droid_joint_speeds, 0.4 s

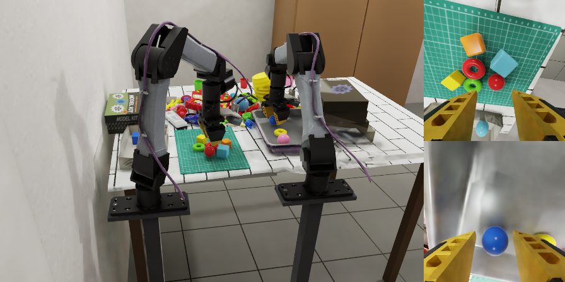R joints -2 132 106 -64 0 68, 442 -242 25, 0 0 -100, -94 -35 0, 53. L joints -40 100 70 -60 0 38, 237 34 68, 1 0 -100, -98 -21 -1, 51. Camera -756 165 603, 87 -12 -48, -13 -99 0

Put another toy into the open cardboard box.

[0.00, 0.00, 0.00, 0.00, 0.00, 0.00, 0.42, 0.00, 0.08, -0.21, 0.18, 0.01, -0.01, 0.45]
